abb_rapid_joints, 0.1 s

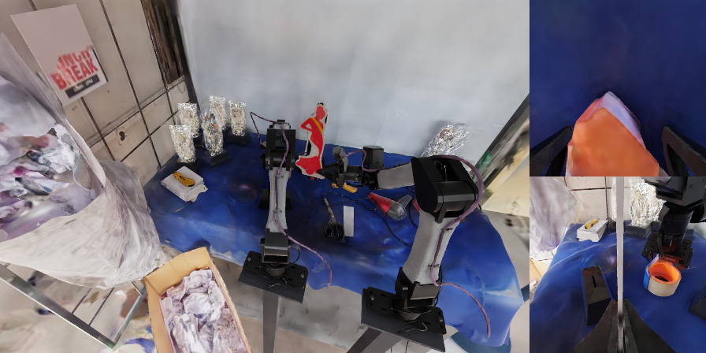R joints 23 107 58 23 -60 -22, 351 119 181, 7 97 -22, 100 -7 -1, 3. L joints 15 143 121 -53 -12 -39, 512 361 28, 18 27 -95, 82 -57 -1, 71. Camera -369 103 765, 71 24 -66, 32 -95 0
T_ROB_R: MoveAbsJ [23.3,106.9,58.1,22.8,-60.1,-22.3], vmax, fine, tool0;
T_ROB_R: g_MoveTo 3.0;
T_ROB_L: MoveAbsJ [14.5,143.3,120.5,-53.0,-12.4,-38.8], vmax, fine, tool0;
T_ROB_L: g_MoveTo 71.4;

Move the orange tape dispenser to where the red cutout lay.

T_ROB_R: g_MoveTo 0.0;
T_ROB_L: MoveAbsJ [14.5,142.4,121.6,-55.5,-12.3,-38.3], vmax, fine, tool0;
T_ROB_L: g_MoveTo 89.6;
